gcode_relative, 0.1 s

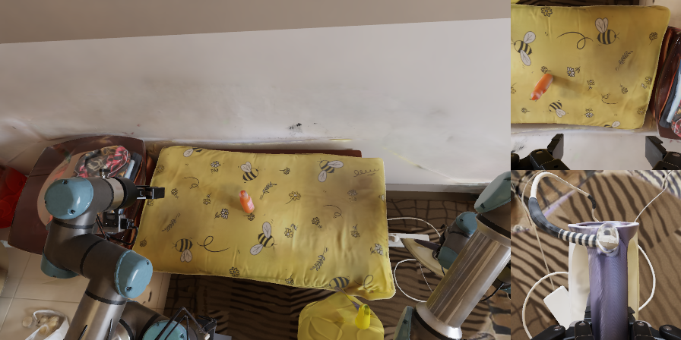R 418 -502 269, -5 -1 -100, -81 58 3, 34. L 368 461 902, 46 0 -89, 1 100 1, 87. Camera 19 20 1687, 46 16 -87, 9 -99 -13

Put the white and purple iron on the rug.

T1 G91 G1 X-16.3 Y8.9 Z-16.0 A0.0 B0.0 C0.0 S0.2
T2 G91 G1 X0.0 Y0.0 Z0.0 A0.0 B0.0 C0.0 S87.6
